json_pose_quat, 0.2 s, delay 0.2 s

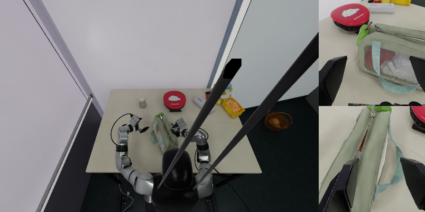R 359 -21 213, 64 54 -55, 62 -78 -6, 51. L 381 184 227, 60 -70 -39, -76 -65 0, 82. Camera -115 50 1042, 62 4 -78, 4 -100 -2
{"right": {"position": [0.359, -0.021, 0.213], "rotation": [0.179, -0.836, -0.275, -0.440], "gripper": 0.051}, "left": {"position": [0.381, 0.184, 0.227], "rotation": [0.231, 0.757, -0.351, 0.500], "gripper": 0.082}}

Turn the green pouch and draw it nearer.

{"right": {"position": [0.343, 0.032, 0.203], "rotation": [0.132, -0.869, -0.252, -0.405], "gripper": 0.037}}
